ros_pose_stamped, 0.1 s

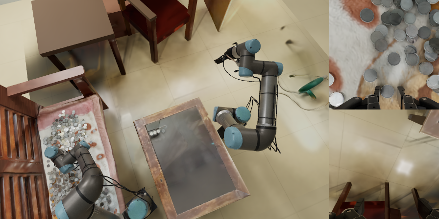R 373 -540 438, 50 -3 -86, 2 100 -3, 87. L 602 682 17, 3 3 -100, -22 97 2, 33. Camera 6 259 1505, 28 -24 -93, -64 -76 0
right_pose: {position: {x: 0.3731, y: -0.5401, z: 0.4377}, orientation: {x: 0.006, y: 0.966, z: -0.016, w: 0.260}}
right_gripper: {position: 0.0874}
left_pose: {position: {x: 0.6024, y: 0.6823, z: 0.0170}, orientation: {x: -0.112, y: 0.994, z: 0.013, w: 0.014}}
left_gripper: {position: 0.0325}

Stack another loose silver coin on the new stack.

left_pose: {position: {x: 0.6022, y: 0.6807, z: 0.0148}, orientation: {x: -0.111, y: 0.994, z: 0.014, w: 0.013}}
left_gripper: {position: 0.0323}
